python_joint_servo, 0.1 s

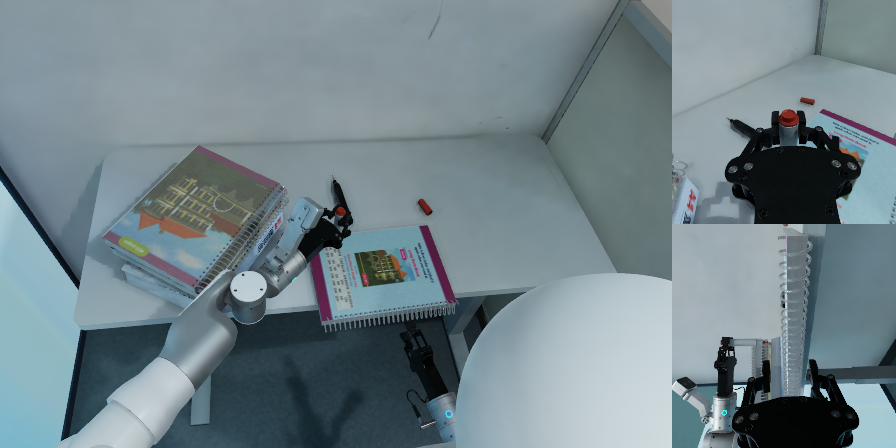R joints -21 17 -33 -100 98 -21 18, 397 -76 16, 97 24 0, 0 -1 -100, 44. L joints -46 43 64 -88 -58 -5 -7, 589 57 171, 71 -70 -5, -70 -71 0, 18. Camera 5 199 920, 59 -14 -79, -11 -99 9
right.servo_j([-0.366, 0.291, -0.576, -1.737, 1.716, -0.369, 0.316])
right.gripper.move(0.044)
left.servo_j([-0.799, 0.756, 1.117, -1.529, -1.012, -0.084, -0.121])
left.gripper.move(0.018)

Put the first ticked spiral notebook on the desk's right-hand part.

right.servo_j([-0.260, 0.120, -0.609, -1.590, 1.668, -0.471, 0.303])
left.gripper.move(0.000)
